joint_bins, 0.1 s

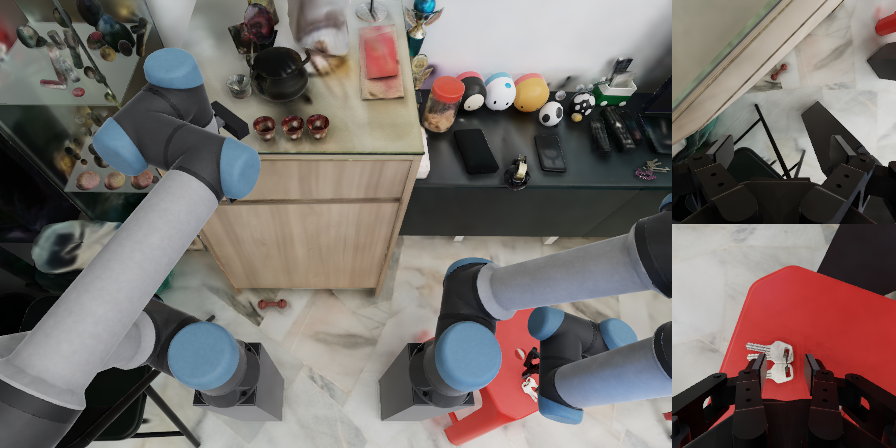R joints -287 -61 152 -172 -103 123, -1 -527 43, -16 20 -97, 76 65 0, 35. L joints -204 -116 117 -89 -90 18, 324 253 442, -3 1 -100, -67 -74 1, 85. Camera -152 18 1104, 51 -2 -86, 0 -100 2

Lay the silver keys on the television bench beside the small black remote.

128 129 128 127 128 128 105 128 128 128 128 128 128 255
